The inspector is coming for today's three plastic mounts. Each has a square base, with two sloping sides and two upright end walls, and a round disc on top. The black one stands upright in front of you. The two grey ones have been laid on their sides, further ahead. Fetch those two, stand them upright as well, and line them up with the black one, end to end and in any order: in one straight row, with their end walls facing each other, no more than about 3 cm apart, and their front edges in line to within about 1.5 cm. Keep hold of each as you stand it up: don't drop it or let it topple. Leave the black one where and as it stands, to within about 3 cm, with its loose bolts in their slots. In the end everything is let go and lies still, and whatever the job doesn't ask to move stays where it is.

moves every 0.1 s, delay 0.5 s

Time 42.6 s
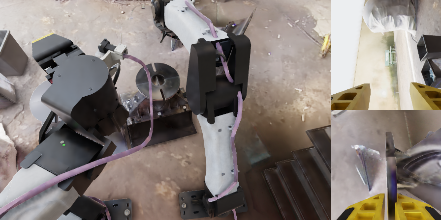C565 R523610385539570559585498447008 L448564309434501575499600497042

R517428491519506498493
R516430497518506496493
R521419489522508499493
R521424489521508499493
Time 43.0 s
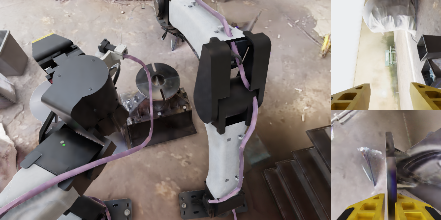C565 R523605381535570562583508444008 L448564309434501575499600497042

R521425490520507498493
R518427497519506496493
R522418489523509499493
R521424489521508499493
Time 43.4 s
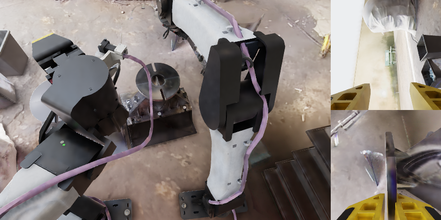C565 R524601378534569564581514443008 L448564309434501575499600497042

R520425489520508498493
R518428495519506496493
R523421487522509499493
R522425487521509499493
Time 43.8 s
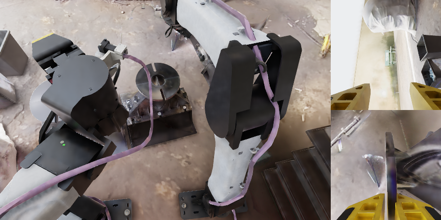C565 R525596377533567566579519441008 L448564309434501575499600497042

R521426488521508498493
R519430493519507496493
R523422485523509499493
R522428486521509499493
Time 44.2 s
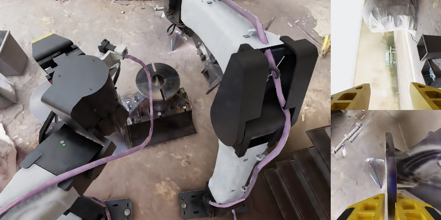C565 R527591374533565569576525440008 L448564309434501575499600497042

R522429487520508498493
R519431492519507496493
R523426484523510500493
R522430485522509499493
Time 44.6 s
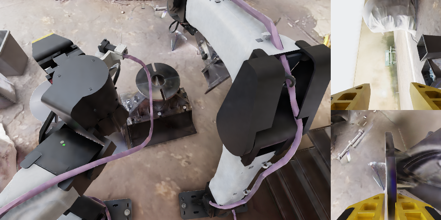C565 R528587373533563571574530439008 L448564309434501575499600497042

R522430486522509499493
R526420482526511501493
R523426485524510500493
R521432486522509499493
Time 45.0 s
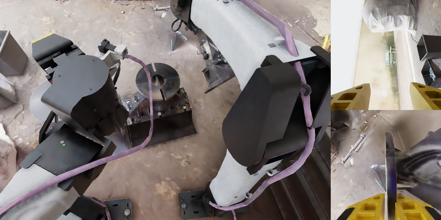C565 R530584370533561572570535438008 L448564309434501575499600497042

R525429482525511501493
R530428474529514505493
R529430476527513504493
R525429483525512501493
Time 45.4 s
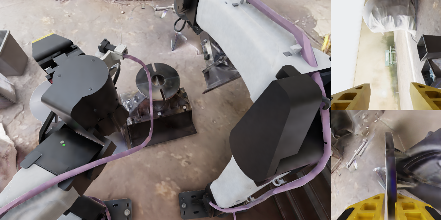C565 R531579367533558575567542438008 L448564309434501575499600497042

R525430483529513502493
R528434477532514505493
R526437477529513504493
R530436475532515506493
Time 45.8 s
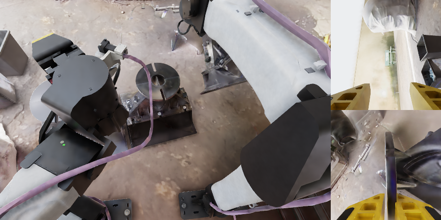C565 R534577361533555577560550438008 L448564309434501575499600497042

R525434484530514504493
R527440478533515507493
R530446474534516509493
R533453468538518511493
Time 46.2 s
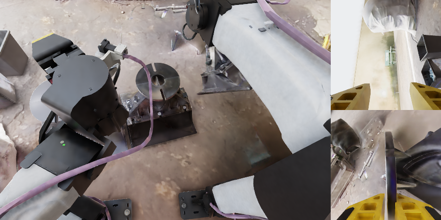C565 R537575357534550580554559440008 L448564309434501575499600497042

R534460467539519512493
R533462469541519513493
R526453479537516510493
R523456481538515511493
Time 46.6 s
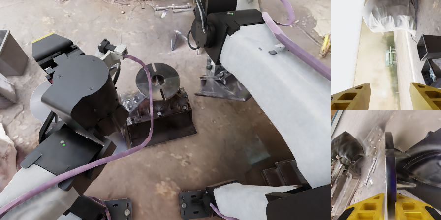C565 R542576351537542583543571444008 L448564309434501575499600497042

R522469482538514513493
R519471483535512512493
R517480483533511515493
R513487486531509515493
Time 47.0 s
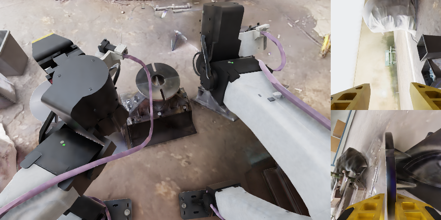C565 R548581341545532583530582452008 L448564309434501575499600497042

R510492485530507515493
R504489490525503513493
R500491493521501512493
R498492495519499510494
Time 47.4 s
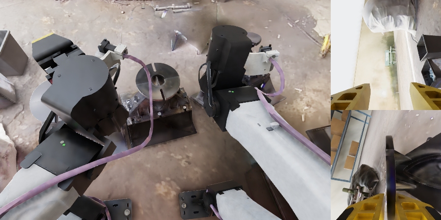C565 R554582336553521582522590463008 L448564309434501575499600497042

R499492494518499508493
R499492495516499508493
R498492496514499507493
R498492497513499506493
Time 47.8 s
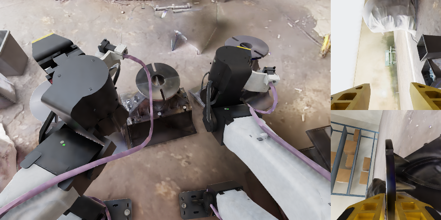C565 R559585331560512580511597477008 L448564309434501575499600497042

R499493496512499506493
R499494496512498506493
R499493496511498505493
R497492499510498504493
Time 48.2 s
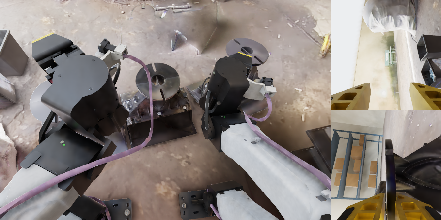C565 R560587329561507579506599487008 L448564309434501575499600497042

R495490501508497503493
R495489501507497503493
R496489500507497503493
R496489500507497502493
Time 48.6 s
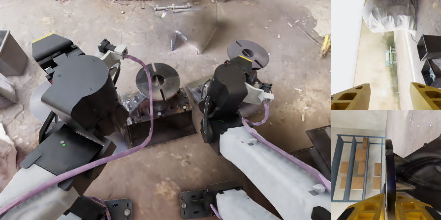C565 R561588328562505578503600491008 L448564309434501575499600497042

R496489500506497502493
R496489501506497502493
R496489502506497502493
R497489501505497502493
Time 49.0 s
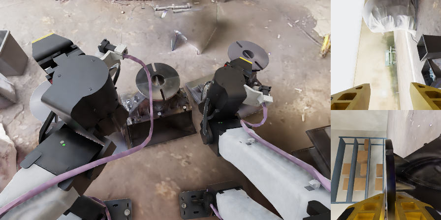C565 R561589328563504578502600493008 L448564309434501575499600497042

R498489501505498501493
R500489500504500501493
R502489498504502500493
R504489497504504500493
